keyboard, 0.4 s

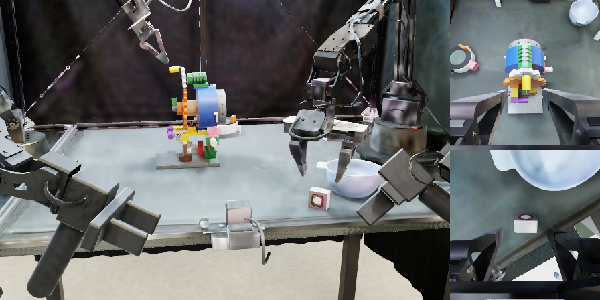R 186 290 794, -2 100 -1, 87 2 -49, 60. L -147 105 1077, 58 81 8, 13 0 -99, 44. Camera 369, 0 30 95, 100 0 0

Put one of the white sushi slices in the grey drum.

R> d1 f2 s3 e1 l1
